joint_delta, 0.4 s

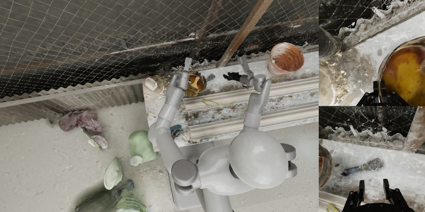R joints 25 3 13 -94 -53 68 76, 562 -237 194, 61 30 -73, 29 -95 -15, 34. L joints -56 11 52 -62 -78 67 32, 597 54 138, 39 -20 -90, -38 -92 4, 5. Camera 98 322 1357, 27 -5 -96, -17 -99 1

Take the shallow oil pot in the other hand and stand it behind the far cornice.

R548484497558468500523499 L437407560635432428546495
